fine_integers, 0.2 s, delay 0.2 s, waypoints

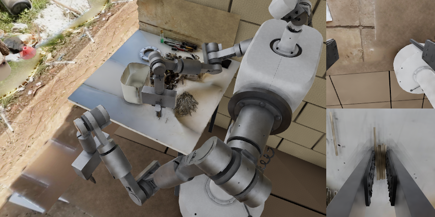R 442 -13 13, 1 0 -100, 96 29 1, 11. L 473 423 104, 0 -2 -100, 0 -100 2, 94. Camera 16 721 1096, 30 -55 -78, -88 -48 0
44197,-1317,1302,18684,25137,37,1127,47273,42289,10376,31226,-12,-67,9385

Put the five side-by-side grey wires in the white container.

44051,-1391,2653,18631,25215,-14,650,47286,42294,10378,31236,1,-61,9385
